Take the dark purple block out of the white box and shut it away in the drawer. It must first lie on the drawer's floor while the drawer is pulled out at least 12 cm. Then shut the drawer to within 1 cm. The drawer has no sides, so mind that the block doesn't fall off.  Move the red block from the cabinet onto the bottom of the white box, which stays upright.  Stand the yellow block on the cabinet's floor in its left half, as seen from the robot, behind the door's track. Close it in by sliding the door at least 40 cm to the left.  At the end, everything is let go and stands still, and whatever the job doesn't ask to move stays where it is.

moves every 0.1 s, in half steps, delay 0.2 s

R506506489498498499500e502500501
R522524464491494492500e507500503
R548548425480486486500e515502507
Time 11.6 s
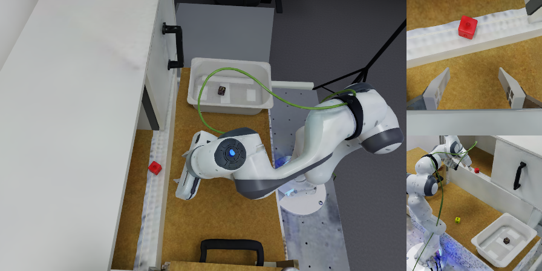C563 R487707324462589523529488595080e626659348

R578570385468478479500e526502513
R605584358462472474500e536504519
R629588347456470472500e545504527
R648584347451470471500e550506533
R656576356450470470500e552508540
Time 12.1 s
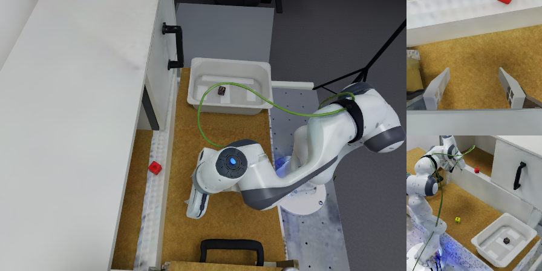C563 R498719306472596506519500598080e627659349

R653564375452474474500e551508542
R637550398456478477500e546508542
R613536424464484481500e539508537
R581522455473488489500e532508531
R545508480481494495500e524506522
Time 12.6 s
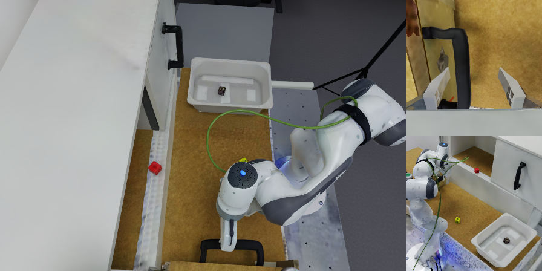C563 R527734276496596473505527596080e633660353

R521500494488496498500
R508494499492498501500
R504492501493498502500
R506492499493498502500
R506494499493498502500
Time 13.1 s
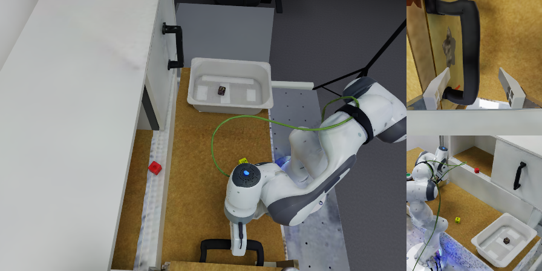C563 R532736274499595469504531595080e635660356

R504494501
R504496501
hold
hold
hold
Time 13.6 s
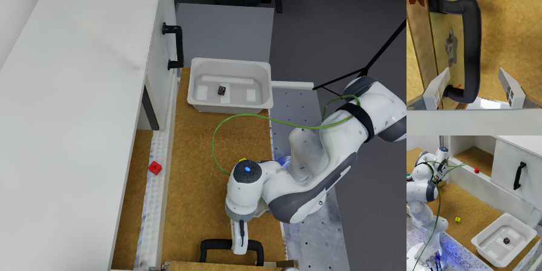C563 R533735274499594466503534594080e636661357

hold
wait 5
R496530489
R496558479
R497566475
R499570473
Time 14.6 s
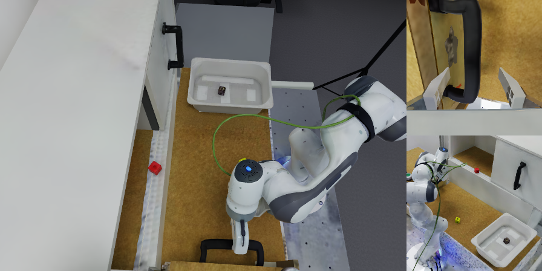C563 R533737273498594465503535594080e635661357

R499564473
R499550476
R498540480
R499524486500500500460
R499512489500500500460
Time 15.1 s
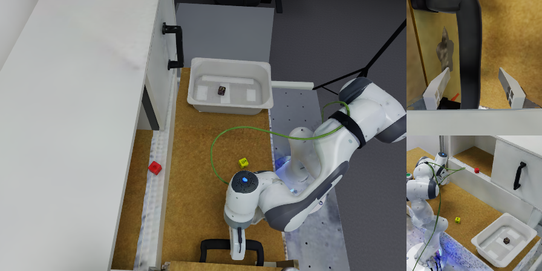C563 R533747270499594465503535594080e632660355

R499504492500500500460
R501504493503498500460
R501506498503498500466
R501506498503498500466
R501506498503498500466
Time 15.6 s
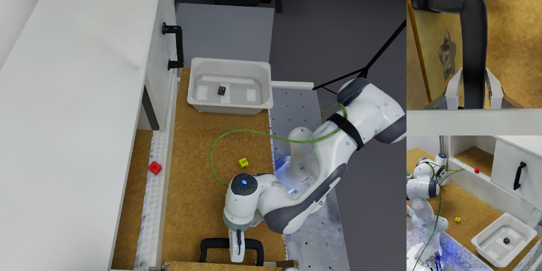C563 R532749269498593464504536593035e631660354

R503506528
R503506559
R504506581
R505506607
R507506624
R508506630
R508506633
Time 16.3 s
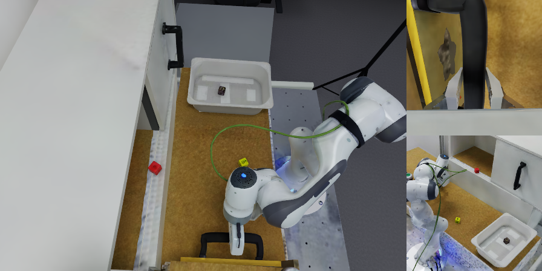C563 R533749275499593465504535593035e634660356

R508506630
R507506627
R507506627
R507506627
R507506622
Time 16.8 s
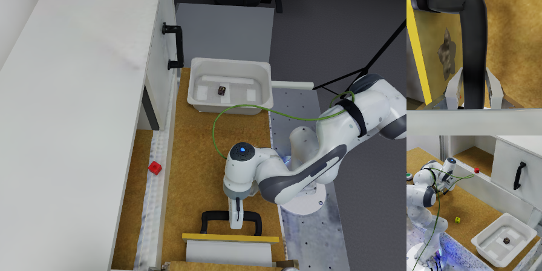C563 R533749296499593464504536593035e643663360

R507506593
R506504582
R505504573
R506504569
R505504566
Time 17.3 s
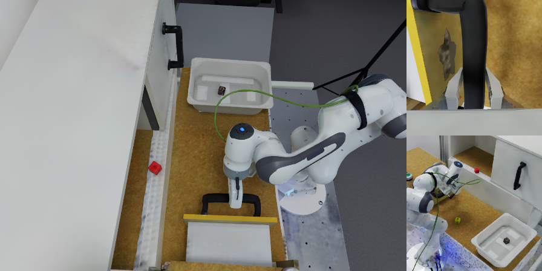C563 R534749310499593464504536593035e648665362

R506504562
R504504555
R504504549
R505504545
R505504545
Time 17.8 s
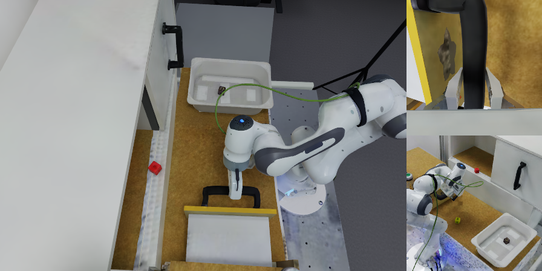C563 R534749316499593464504536593035e650666363

R505504545
R505504545
R504504539504498501536
R505504532504498501536
R504504527503500500529
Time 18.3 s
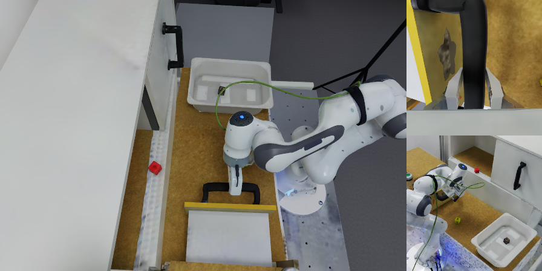C563 R534749319499593465504535593038e651666363

R504500521502500501509
R503498518
R503496515
R505496509
R506496502
